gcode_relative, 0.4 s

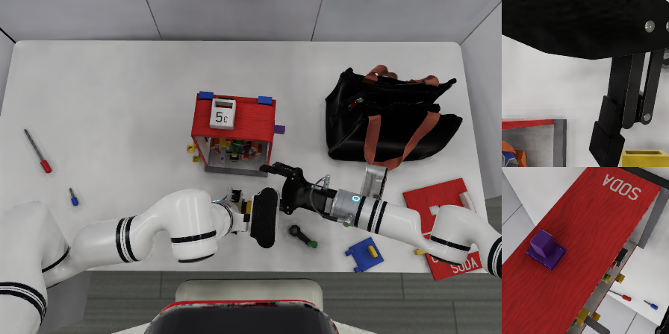R 298 -41 166, 36 89 -30, -78 11 -61, 53. L 262 18 74, 23 -15 -96, -96 11 -24, 31. Camera 147 -11 866, 25 0 -97, -1 -100 0

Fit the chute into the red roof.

T1 G91 G1 X-29.0 Y-3.8 Z-16.2 A-5.3 B13.2 C-2.5 S53.4
T2 G91 G1 X0.7 Y0.1 Z-0.1 A0.1 B-0.2 C0.0 S0.0
